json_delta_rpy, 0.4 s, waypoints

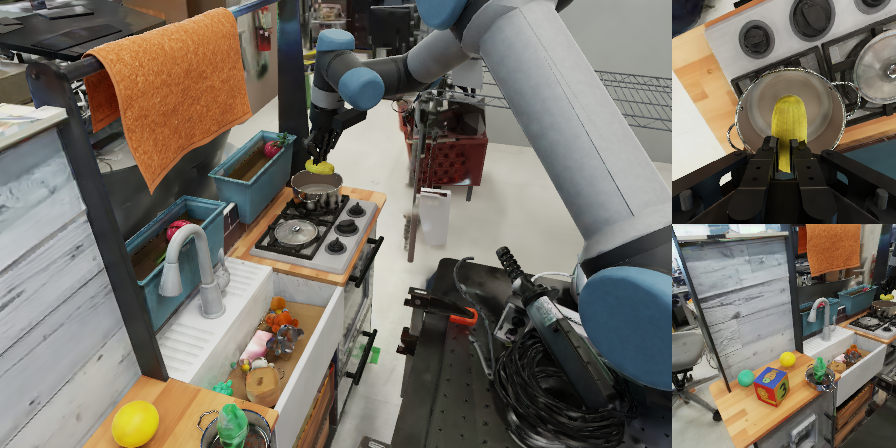R 687 -453 145, 17 -6 -98, 31 95 -1, 9. Camera 276 515 664, 30 -78 -56, -93 -36 0

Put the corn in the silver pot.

{"arm": {"position": {"x": 13.4, "y": 3.1, "z": -25.1}, "rotation": {"roll": 0.2, "pitch": 0.2, "yaw": 0.0}, "grip": 0.00}}
